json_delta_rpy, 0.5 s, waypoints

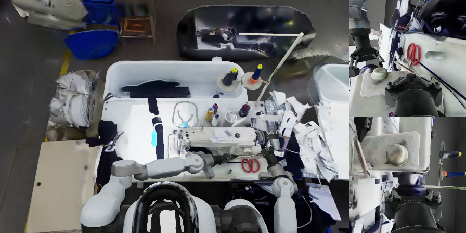R 422 -483 156, 97 10 -24, 24 1 97, 76. L 336 -357 52, 23 -86 -45, -20 41 -89, 0. Camera 7 -23 1416, 39 1 -92, 0 -100 -1

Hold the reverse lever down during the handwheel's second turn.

{"right": {"position": {"x": 0.1, "y": -0.7, "z": -1.1}, "rotation": {"roll": 0.2, "pitch": -21.0, "yaw": 0.1}, "grip": 0.70}, "left": {"position": {"x": -2.6, "y": 1.1, "z": -5.9}, "rotation": {"roll": 0.8, "pitch": 0.4, "yaw": -0.1}}}
